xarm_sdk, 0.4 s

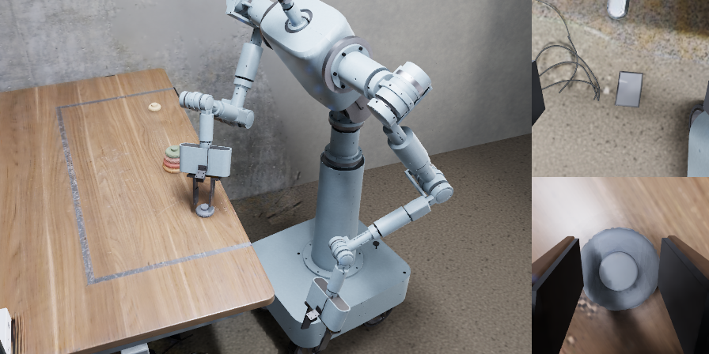R 539 42 50, 23 26 -94, 75 -66 0, 42. L 352 408 -324, 32 1 -95, -1 -100 -1, 88. Base. Camera 1066 1321 1154, -41 -69 -59, -86 51 0
right.set_servo_cartesian([539.2, 42.0, 50.1, -179.9, -20.2, 48.4])
right.set_gripper_position(402)
left.set_servo_cartesian([352.0, 408.3, -324.0, -179.2, -18.5, -1.0])
left.set_gripper_position(847)
base.move(0.0, 0.0, 0.0)

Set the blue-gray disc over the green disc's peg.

right.set_servo_cartesian([538.8, 41.4, 36.2, -180.0, -20.4, 48.3])
right.set_gripper_position(127)
left.set_servo_cartesian([351.9, 408.4, -324.0, -179.1, -18.5, -1.0])
